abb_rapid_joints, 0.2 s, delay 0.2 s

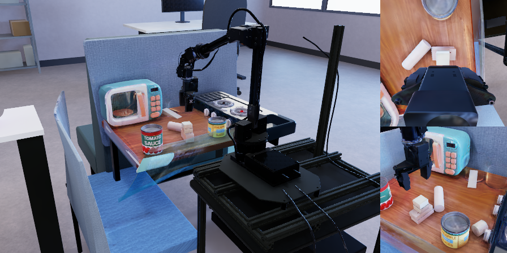R joints 11 -2 27 1 64 112, 265 59 125, 0 0 -100, -98 21 0, 49. Camera -681 590 503, 80 -46 -39, -50 -87 0
MoveAbsJ [10.8,-2.2,27.4,1.1,63.8,112.4], vmax, fine, tool0;
g_MoveTo 49.1;

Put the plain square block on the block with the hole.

Stop;
